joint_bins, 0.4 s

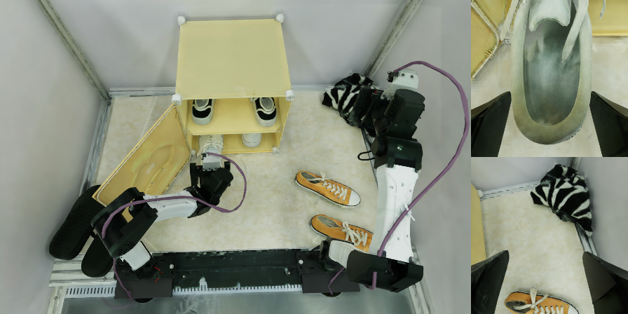R joints -15 71 85 -36 1 0, 359 -398 373, 90 -24 -37, -26 -96 -1, 85. L joints -51 97 42 14 -46 -29, 324 84 64, 90 6 -44, 4 -100 -5, 85. Camera -113 4 996, 47 -1 -88, -3 -100 0

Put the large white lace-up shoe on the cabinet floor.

128 128 128 128 128 128 255 115 156 102 230 103 161 255
